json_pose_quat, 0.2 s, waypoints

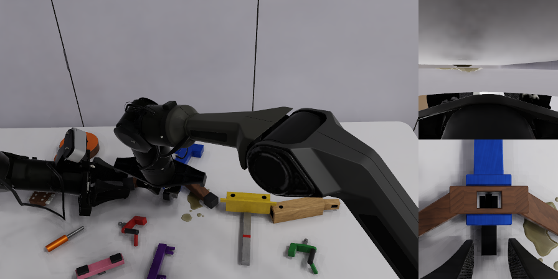R 411 28 30, 32 -13 -94, -33 -94 2, 29. L 445 114 17, 13 -93 -34, 99 14 -1, 39. Camera -181 -3 618, 78 -6 -62, -8 -100 0
{"right": {"position": [0.411, 0.028, 0.030], "rotation": [0.037, 0.971, -0.162, 0.172], "gripper": 0.029}, "left": {"position": [0.445, 0.114, 0.017], "rotation": [0.431, 0.536, 0.619, -0.378], "gripper": 0.039}}

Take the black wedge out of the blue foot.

{"right": {"position": [0.414, 0.028, 0.023], "rotation": [0.030, 0.969, -0.170, 0.175]}, "left": {"position": [0.450, 0.110, 0.018], "rotation": [0.436, 0.537, 0.617, -0.375]}}
